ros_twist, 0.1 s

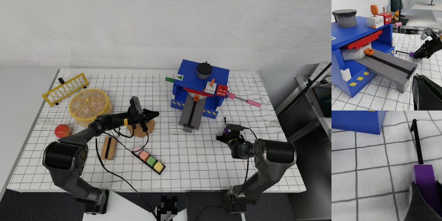R 325 -336 23, 72 -8 -69, -12 -99 0, 22. L 330 48 217, 32 -92 -21, -95 -32 -3, 0. Camera -104 22 910, 55 -2 -84, 0 -100 2

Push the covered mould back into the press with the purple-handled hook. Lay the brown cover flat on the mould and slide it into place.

right_twist: {linear: {x: 0.002, y: 0.003, z: 0.001}, angular: {x: 0.00, y: 0.00, z: 0.00}}
right_gripper: {position: 0.000}
left_twist: {linear: {x: 0.000, y: 0.000, z: 0.000}, angular: {x: 0.00, y: 0.00, z: 0.00}}
left_gripper: {position: 0.000}
